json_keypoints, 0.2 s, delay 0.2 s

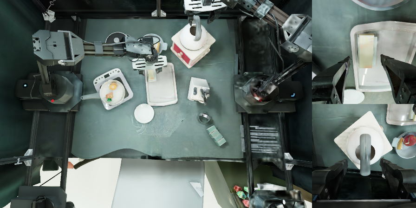R 237 -167 241, -1 0 -100, -10 99 0, 63. L 95 33 51, 1 0 -100, 13 -99 0, 55. Camera -230 1 946, 18 1 -98, 1 -100 -1
{"right": {"points": [238.4, -167.0, 361.3, 241.5, -207.7, 241.1, 232.9, -125.5, 241.5]}, "left": {"points": [94.0, 33.8, 170.6, 99.7, -3.5, 50.7, 90.2, 70.4, 50.4]}}

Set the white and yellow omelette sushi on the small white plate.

{"right": {"points": [201.8, -181.5, 403.1, 208.1, -221.5, 282.8, 195.2, -139.5, 283.5]}, "left": {"points": [93.1, 31.6, 146.0, 99.3, -8.0, 26.7, 89.6, 67.3, 25.3]}}
